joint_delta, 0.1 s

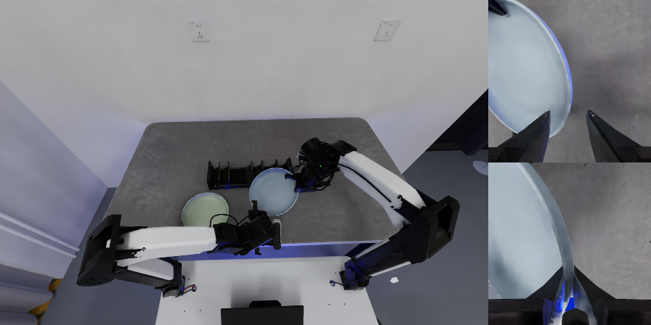R joints 25 87 78 -67 -13 29, 270 -138 166, 9 29 -95, -6 -95 -30, 5. L joints -76 77 46 -18 -32 35, 169 -6 146, 63 -42 -65, -73 -2 -69, 32. Camera -114 59 799, 64 -1 -77, -3 -100 -2

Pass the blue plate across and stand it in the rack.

R500498502504503502495 L500500500500500500499
